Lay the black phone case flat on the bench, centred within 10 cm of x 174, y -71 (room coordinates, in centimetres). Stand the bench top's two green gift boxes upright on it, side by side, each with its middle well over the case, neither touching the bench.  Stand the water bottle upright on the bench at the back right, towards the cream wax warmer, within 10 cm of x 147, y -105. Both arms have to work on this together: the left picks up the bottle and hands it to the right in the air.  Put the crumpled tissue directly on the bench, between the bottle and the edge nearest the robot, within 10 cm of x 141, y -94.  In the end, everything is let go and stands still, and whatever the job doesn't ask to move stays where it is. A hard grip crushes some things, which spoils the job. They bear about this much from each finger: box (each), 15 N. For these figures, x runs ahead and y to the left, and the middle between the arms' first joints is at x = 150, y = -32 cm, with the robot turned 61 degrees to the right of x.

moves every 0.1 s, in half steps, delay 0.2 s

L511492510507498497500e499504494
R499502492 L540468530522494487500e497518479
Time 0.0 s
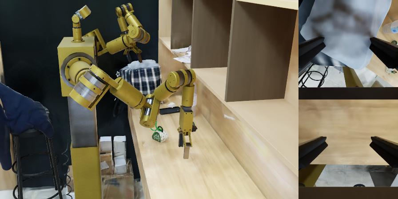C520 R538686589497600504514505401092e503633620 L475637818529596504571481432092e488580776

R499504492 L572438545538494475500e493530465
R501502494 L589414537545498470500e489540454
R499502494 L592402509545506468500e485542449
R499502494 L577412485536510473500e485536453
L548444479522508485500e489524468
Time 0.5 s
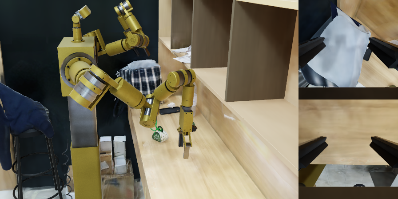C520 R538686589497600504514505401092e502633620 L492623827547583529570484430092e487585770

L516478486511504496500e494512485
L501496494
hold
hold
hold
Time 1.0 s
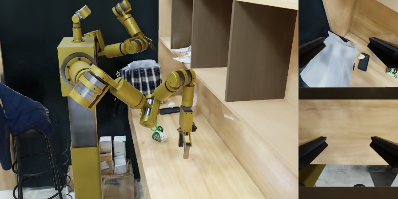C520 R538686589497600504514505401092e503633620 L501613825557573538566488425092e485591764

L498500500e500504500
L501502506506496503500e502522500
L504504513514490504500e500550500
L508508513519488505500e498574500
L511512508523488505500e492590499
L516518500527490508500e484604498
L522524487531494509500e474614498
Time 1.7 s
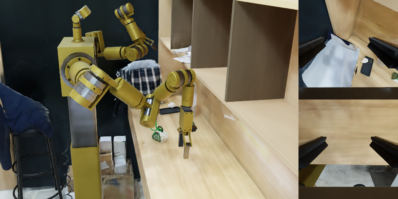C520 R538686589497600504514505401092e503633620 L502613827553569549571495430092e484602764

L524536471531498509500e464618499
L527548455531504511500e452620497
L525560443529508512500e444614498
L520572434525510512500e437606499
L514580429521512511500e434594498
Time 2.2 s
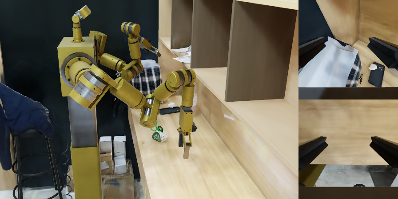C520 R538686589497600504514505401092e503633620 L510622818548555568572518433092e474632764

L506580432516512513500e436580499
L499574441512512512500e443562500
L495558455509510507500e454546499
L494536473505506505500e472528500
L496516489e488510500
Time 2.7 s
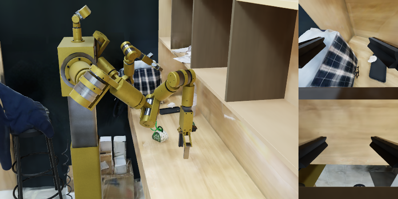C520 R538686589497600504514505401092e503633620 L512638803551551570565531430092e461649763

L498504498
hold
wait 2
L508498497500500498500e500502502
L534494491503504492500e497504504
L564490479504510486500e495510509
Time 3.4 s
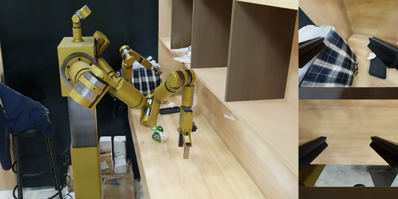C520 R538686589497600504514505401092e503633620 L512641801552550569563533430092e458653763

L588494463502514484500e492514511
L605506443499518482500e490516513
L612524426492522483500e487518516
L608542415488524486500e487520518
L597556407484524487500e485520518
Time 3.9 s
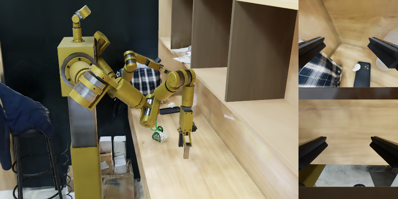C520 R538686589497600504514505401092e503633620 L534641789567542561558522422092e456655766

L580568407481522491500e485520518
L561570418480518497500e488516514
L540560437484514500500e490512511
L522538463490508501500e493508509
L508516489e497504504
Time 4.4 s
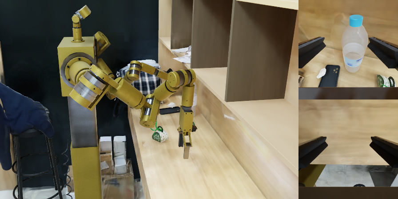C520 R538686589497600504514505401092e503633620 L557656764582544538542501409092e453660769

hold
hold
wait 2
L525504510e509498509
L573512529e528490528
L579512540e533488533
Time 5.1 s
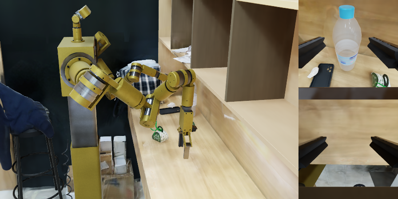C520 R538686589497600504514505401092e503633620 L559659762582545536540500408092e453660770

L538502530e517494519
L508500511
hold
hold
hold
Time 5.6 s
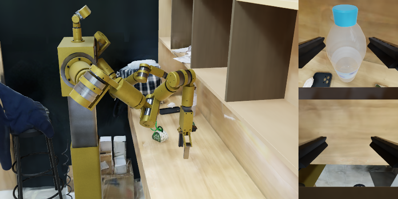C520 R538686589497600504514505401092e503633620 L570661767582545536540500408092e457658775

L502500500500500500460
L502500500500500500460
L500500500500500498460
L500500500500500500460
L500500500500500500460
L500482500
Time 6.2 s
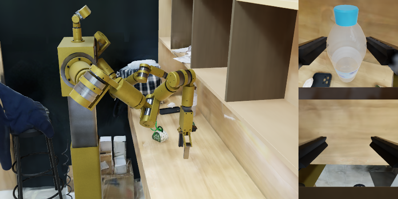C520 R538686589497600504514505401092e503633620 L571661767582544536540499409082e458658775

L500468500
L502458498
L502458498e536470513
L502474498e530478519
L503482505
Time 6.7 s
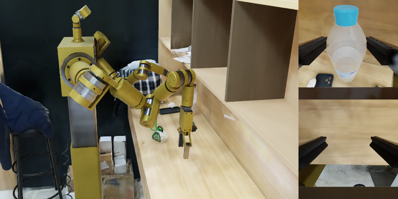C520 R538686589497600504514505401092e503633620 L570656767581546536540500409082e460656774

L500496500
hold
hold
L509490481500504498490e506492499
L527466425499518494490e522476499
L543440359500534488490e539454498
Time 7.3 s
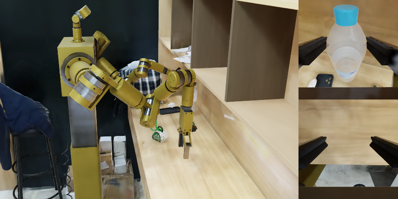C520 R538686589497600504514505401092e503633620 L571653766582545535539499408082e465651776

L546424313500542486490e551436495
L532428297502546488490e555420494
L517442304503544490490e553412496
L506468335507538495490e547414499
L500490379508528499490e537422497
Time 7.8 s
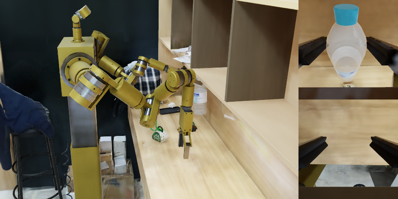C520 R538686589497600504514505401092e503633620 L579640723592538504506496400083e474639775

L500496419506520501490e527436498
L502496460504510501490e516460500
L504494488e506482499
L502498498
hold
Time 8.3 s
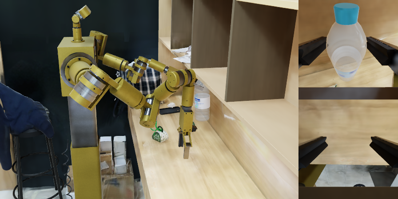C520 R538686589497600504514505401092e503633620 L579639699591539488486500401083e481623774

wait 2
L464506458500508502490e503486494
L394528397499522510490e507460483
L380534397502524512490e507454481
L436512452503514505490e504474488
L487498490
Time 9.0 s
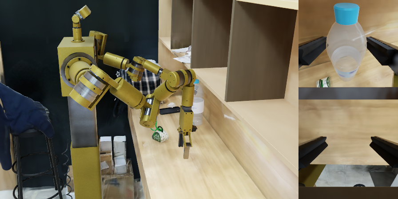C520 R538686589497600504514505401092e503633620 L562645683586545477475499403083e482619772

hold
hold
hold
R507498505499500496500e496508497
R526496518496500489500e487528492
R535498536493496481500e476548486
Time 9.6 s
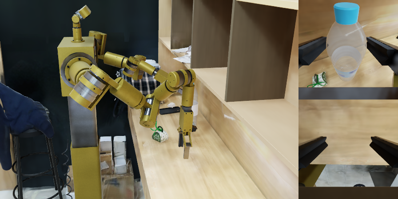C520 R539686589497600504514504401092e502634620 L560645682586545476474499404083e483617771

R529502549493492479500e468560483
R510506552494490485500e468556481
R499508536495490491500e478538485
R498506514496494497500e489518492
hold
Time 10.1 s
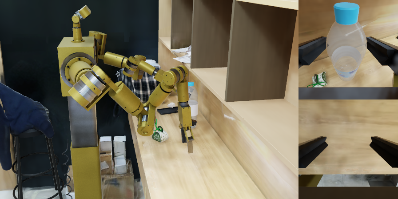C520 R545686601513599500519498402092e497644617 L560645682586545476474499404083e483617771

hold
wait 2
Re498502500
R500500498496504499500e496504499
R500500498492506497500e492508499
R500500500488506496500e488514498
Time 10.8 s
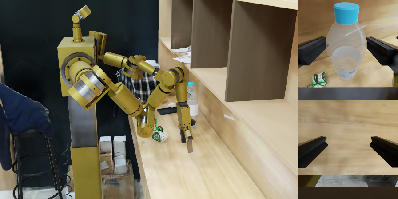C520 R545686601513599498519496402092e495646616 L560645682586545476474499404083e483617771

R500500500482508495500e484516496
R502500500479508493500e482520495
R502500500477510489500e479522493
R499500504478512485500e475526490
R499500506476510482500e475526488
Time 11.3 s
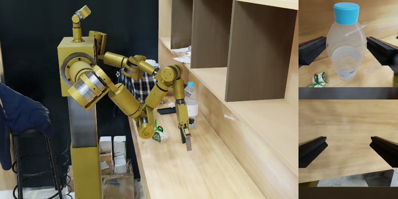C520 R545686601518597483509481402092e492650615 L560645682586545476474499404083e483617771

R499500508475510480500e474526486
R498500512477508476500e474526486
R497500518480506473500e472528484
R495500521482506471500e473528480
R493500523482502469500e473526478
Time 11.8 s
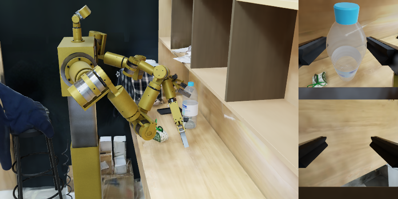C520 R545686604534586462493462408092e485657611 L560645682586545476474499404083e483617771

R490500527487500468500e473526476
R488502529491498466500e475524476
R485504530493496467500e476524474
R483506532496494469500e477520474
R481506532500492472500e481518477
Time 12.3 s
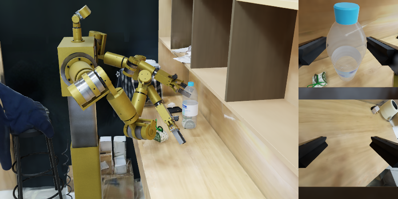C520 R542686611557568453478458412092e479663606 L560645682586545476474499404083e483617771

R479504531502490474500e483516477
R480504527501490478500e487512480
R482506524503492480500e488510482
R485506520504494484500e490508486
R487504516503494490500e493506491
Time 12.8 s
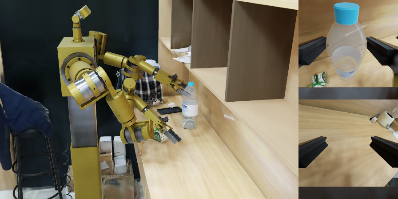C520 R538686618572555458475464410092e475667601 L560645682586545476474499404083e483617771

R493502509503496494500e497504493
R497502504e499502496
hold
hold
hold
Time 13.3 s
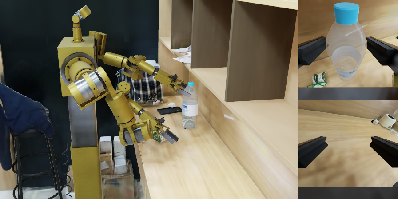C520 R536687620577551461476468409092e474668599 L560645682586545476474499404083e483617771

hold
hold
R515484524503492490500e506496499
R549446590515472470500e525488496
R566402669525450451500e546476493
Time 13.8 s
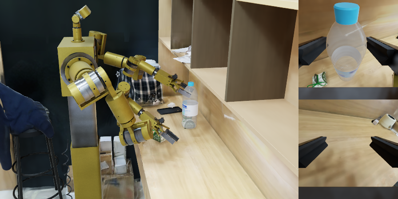C520 R537687621578550463476469408092e475667599 L560645682586545476474499404083e483617771

R544378721532432446500e560466493
R502386731533426452500e562462489
R465416693525434465500e554464490
R462452620513456480500e537474493
R483482544503482492500e517488496
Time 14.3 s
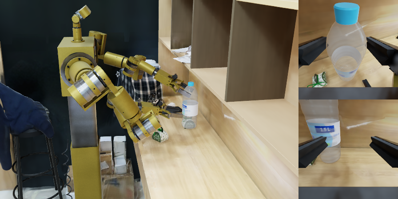C520 R544662670597516520520498402092e485662596 L560645682586545476474499404083e483617771

R499496508
hold
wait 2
R525500512e508494499
R582502532500500498500e531476496
R630500537e548460491
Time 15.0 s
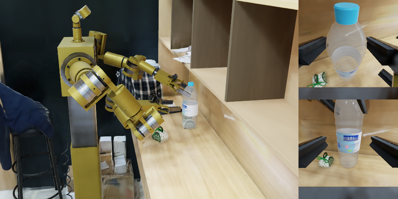C520 R542659681594510534534499406092e491657595 L560645682586545476474499404083e483617771

R618496522500504500500e542464492
R561492501e519482495
R516494498
hold
hold
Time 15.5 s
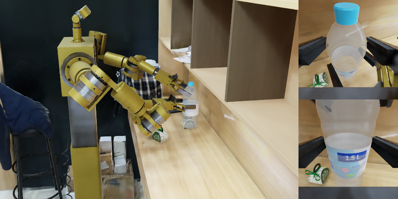C520 R562658687594509533533500406092e497652594 L561645683586545477474500403083e483617772

hold
R500500500500500500460
R500500500500500500460
R500500500500500500460
R500500500500500500460
R500500500500500500460
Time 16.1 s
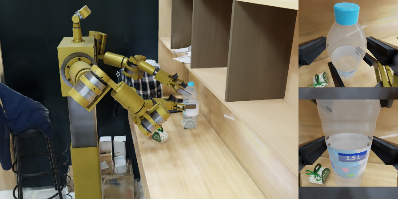C520 R562658687594509533533500406084e497652594 L561645683586545477474500403083e483617772

hold
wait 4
L500500500500500500514
L500500500500500500509
L500500500500500500508
hold
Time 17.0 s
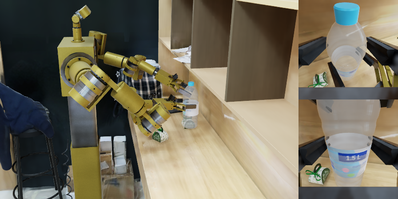C520 R562658687594510533533500406083e497652594 L561645683586545477474500403085e483617772

hold
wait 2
L481486505
L462472511
L442456512
L429446516
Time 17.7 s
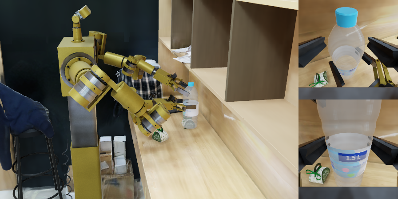C520 R562659687594510533533500406083e497652594 L557642684586545477474500403090e483615771

L440452511
L453464505e505468493
L475480502e505474497
L494488499
hold
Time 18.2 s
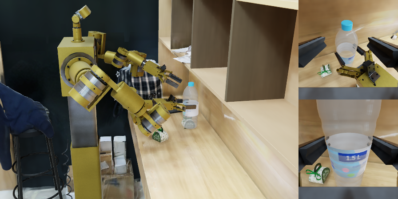C520 R562659687594510533533500406083e497652594 L544632687586545476474499403090e483611770

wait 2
R525504465502512500490e496506497
R581516375506544503490e485518494
R619536269505576505490e473530490
R600556207503592507490e468536485
R549562222501584508490e470532487
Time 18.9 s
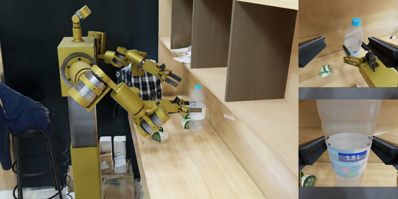C520 R574660669599510512511502401083e495654594 L544632687586544476474499404090e484610770

R512546308499556506490e479522489
R500522421500522502490e491510493
R500506486
hold
hold
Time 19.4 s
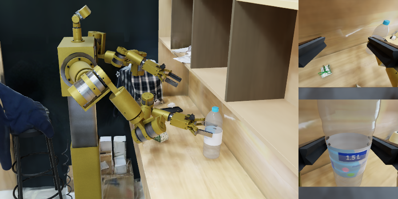C520 R583671620591514462461502408083e490660591 L544632687586544476474499404090e484610770

hold
R500510500e496502501
R500530500e490508502
R500534500e488508502
R498520500e494504501
R498506500
hold
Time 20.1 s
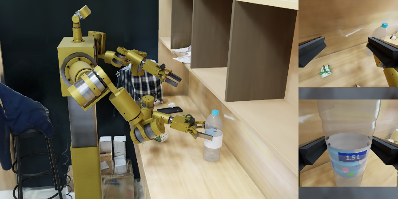C520 R584675620591514462461502408083e488661591 L544632687586544476474499404090e484610770

hold
hold
R500500502500500500514
R500500500500500500508
R500500500500500500508
hold
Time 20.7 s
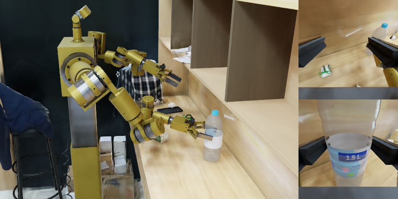C520 R584675620591513462461502408085e488661591 L544632687586544476474499404090e484610770

hold
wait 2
R487490506
R472480512
R454468524
R443460530
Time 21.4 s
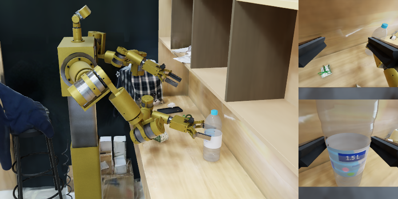C520 R581673621591514462461502408089e487661593 L544632687586544476474499404090e484610770

R440458534
R441458532
R454466526
R465476521
R482488512
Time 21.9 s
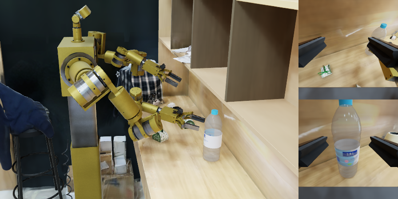C520 R568664627591514461461502408089e485661598 L544632687586544476474499404090e484610770

R495496505
hold
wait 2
L502504502e500498502
L503518507506500503500e503492507
L508538517511500508500e508482515
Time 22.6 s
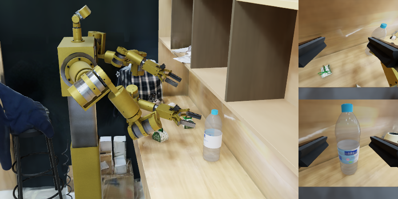C520 R564662629591514462461503408089e484661601 L544632687586544476474499404090e484610771

L510554528513500510500e512474526
L515568547516500513500e515468537
L517580565520498517500e516462545
L517590587519492521500e515456549
L516598610519486525500e512450552
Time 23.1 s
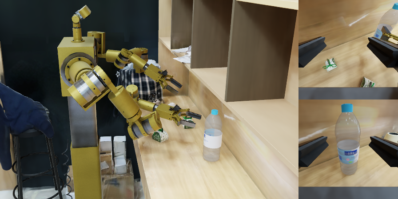C520 R564662629591514462461503408089e484661601 L545649696580558482473509404090e486603778

L511600631518482529500e510448558
L500596648516478531500e507446562
L489590658513472532500e503444563
L476580660509466534500e499446561
L466570659503462533500e495448564
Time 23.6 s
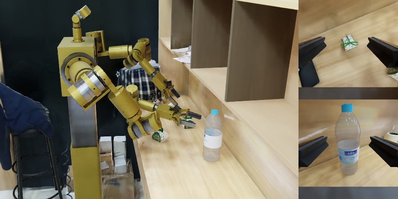C520 R564662629591514462461503408089e484661601 L544675725563578502483516403090e488592790

L453560651499460532500e493452564
L444548635498458530500e489456559
L441536615494458527500e488460553
L442528592493460523500e487466549
L449520573493464519500e488472543
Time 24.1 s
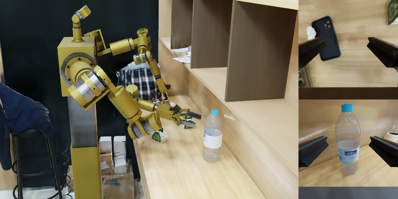C520 R564662629591514462461503408089e484661601 L530693762532593519512516402090e487580805

L456514552494470515500e489478535
L468508536494478511500e490484527
L481504519495488505500e493490517
L495500509e497494508
hold
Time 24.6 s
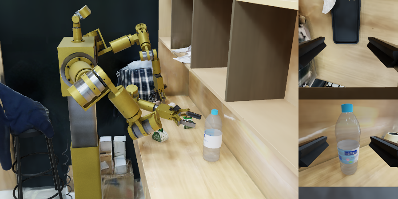C520 R564662629591514462461503408089e484661601 L517697776512598519536514408090e484574814

hold
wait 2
L508530503e507520495
L521586511e517556492
L517600519502502502500e517566494
L502556514e508536497
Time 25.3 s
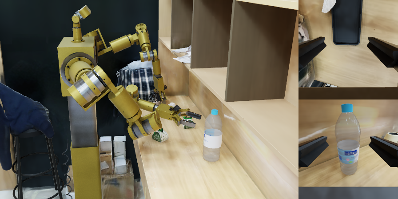C520 R564662629591514462461503408089e484661601 L519702777512598518536513408090e484575814

L497514504
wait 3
L499500506
L496498514
L497502510490502497500
L499508504483502493500
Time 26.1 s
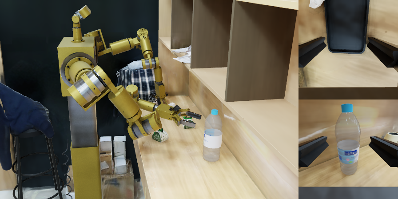C520 R564662629591514462461503408089e484661601 L520711780511598519536514408090e486583815

L497510506483498493500
L497510506484498496500
L497506506490500499494
L499502506498498500494e493512517
L500500502500498500489
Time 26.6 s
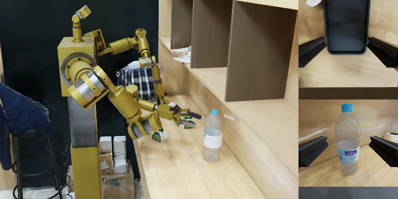C520 R564662629591514462461503408089e484661601 L521713780517598506535500406089e482585828

L496502499500500500489
L498502500500500500494
L500500500500500500494
L502476500500500500494
L500452500500500500504
